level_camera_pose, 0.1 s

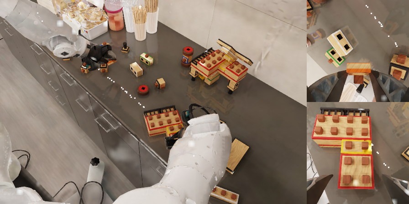R 97 727 425, -12 87 49, 97 0 25, 74. L -185 722 815, 51 74 43, -84 53 8, 30. Camera 807, 0 78 63, 100 0 0
R524682356488587549597500525074 L454680454551574543416553508030

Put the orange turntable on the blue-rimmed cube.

R524682356488586549597499525075 L451679462550570550414547520000
